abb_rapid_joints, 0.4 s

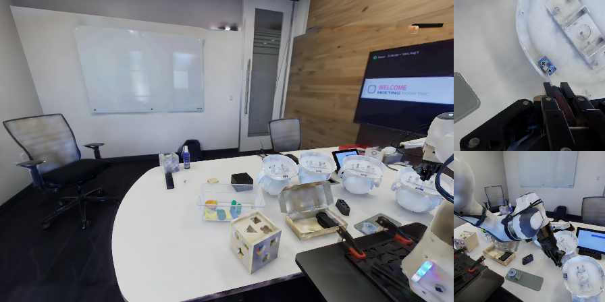R joints -121 45 61 -123 -89 145 -157, 319 -536 251, 14 -38 -91, -38 -87 31, 14. Camera -150 634 655, 89 -29 -35, -29 -96 3
MoveAbsJ [-120.5,45.1,60.6,-123.4,-89.4,145.5,-157.4], vmax, fine, tool0;
g_MoveTo 13.7;

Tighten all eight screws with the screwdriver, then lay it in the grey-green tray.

MoveAbsJ [-120.3,45.3,60.5,-123.2,-89.6,145.5,-156.6], vmax, fine, tool0;
g_MoveTo 0.0;
